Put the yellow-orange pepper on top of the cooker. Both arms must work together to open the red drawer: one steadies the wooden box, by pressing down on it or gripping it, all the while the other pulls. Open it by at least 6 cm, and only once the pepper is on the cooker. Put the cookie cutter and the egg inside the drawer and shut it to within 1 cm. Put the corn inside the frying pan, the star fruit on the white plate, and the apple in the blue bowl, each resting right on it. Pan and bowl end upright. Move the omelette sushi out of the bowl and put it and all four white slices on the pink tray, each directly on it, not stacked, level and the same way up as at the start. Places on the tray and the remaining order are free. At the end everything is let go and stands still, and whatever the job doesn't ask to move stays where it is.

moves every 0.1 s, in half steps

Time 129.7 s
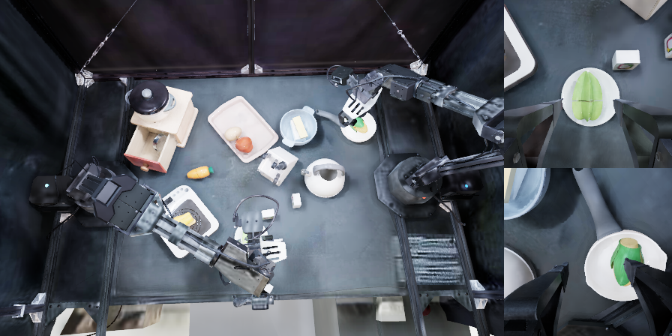C570 R571727372482598500570513570057 L497723278491585552401498486053

R433510483497520486500
R429510483499518488496
R427508485501522488500
R433508483501520488500
R431510483503520488500
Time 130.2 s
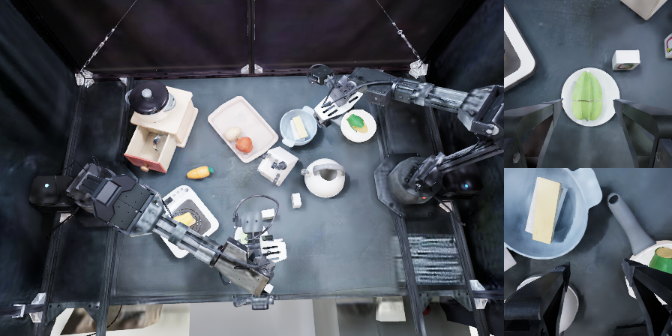C570 R555725370487599506584508554054 L497723278491585552401498486053

R427510483505522488500
R431510485504518490500
R435512485504518492500
R445516487504518492500
R450518490504516492500
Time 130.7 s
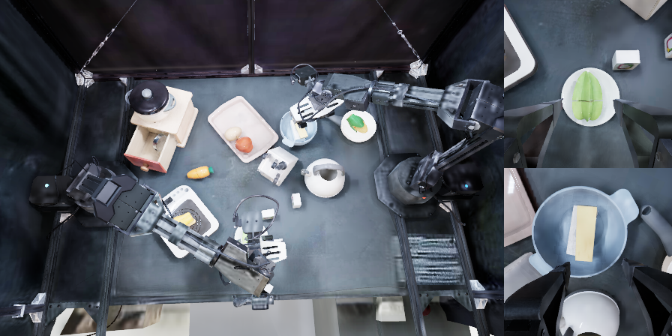C570 R541723368490599513592504538053 L497723278491585552401498486053

R466518490502510492500
R486530491502508490500
R498540494502506490500
R500544492500504490500
R504542492500504490500
